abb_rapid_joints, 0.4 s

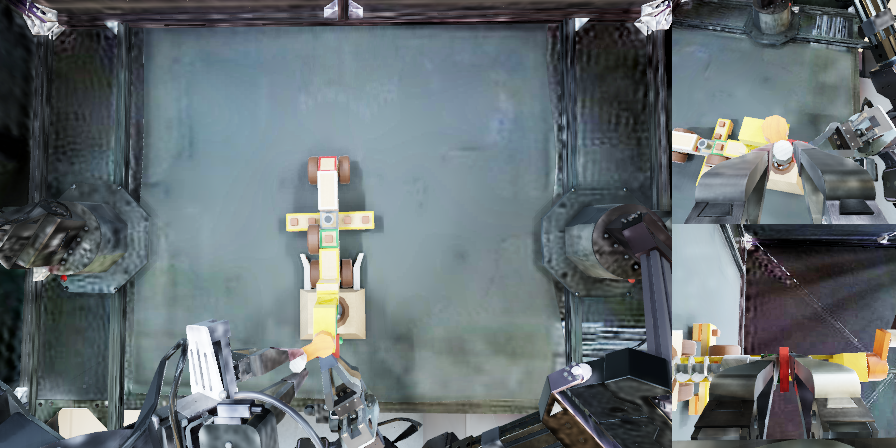R joints 42 45 -17 -87 100 29, -170 21 170, 85 52 3, -3 -1 100, 6. L joints -32 -8 9 35 58 -54, -139 52 292, 13 -71 -70, -98 -18 0, 12. Camera -1 1 700, 4 2 -100, 1 -100 -2
T_ROB_R: MoveAbsJ [41.9,45.4,-17.0,-86.7,100.5,29.0], vmax, fine, tool0;
T_ROB_R: g_MoveTo 6.1;
T_ROB_L: MoveAbsJ [-31.8,-8.3,8.7,35.3,57.6,-53.9], vmax, fine, tool0;
T_ROB_L: g_MoveTo 12.5;

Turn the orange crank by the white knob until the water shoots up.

T_ROB_R: MoveAbsJ [41.9,45.3,-17.1,-86.1,100.8,29.0], vmax, fine, tool0;
T_ROB_R: g_MoveTo 0.0;
T_ROB_L: MoveAbsJ [-28.7,-9.5,10.5,33.1,57.1,-52.2], vmax, fine, tool0;
T_ROB_L: g_MoveTo 0.0;
